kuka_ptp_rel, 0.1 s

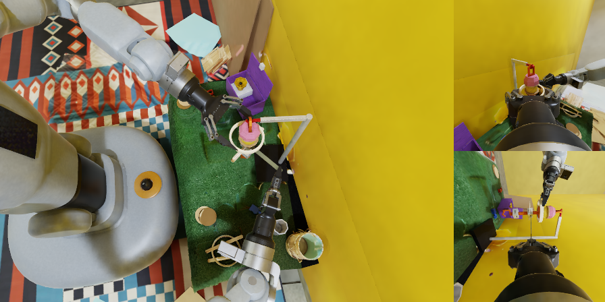R joints -13 38 -54 75 -36 31 35, 590 -94 210, 49 87 1, 1 -2 100, 1. L joints 34 -38 21 -118 -57 21 -7, 521 -2 253, 66 -69 -31, -72 -69 -1, 88. Camera 422 -247 848, 7 34 -94, 98 -19 0

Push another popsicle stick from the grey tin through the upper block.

R: PTP_REL {A1 -0.20, A2 0.21, A3 -0.02, A4 -0.28, A5 0.46, A6 0.35, A7 0.13}
R: GRIP(0.0)
L: PTP_REL {A1 -0.24, A2 -0.42, A3 0.07, A4 0.30, A5 0.06, A6 0.18, A7 -0.02}
L: GRIP(77.3)
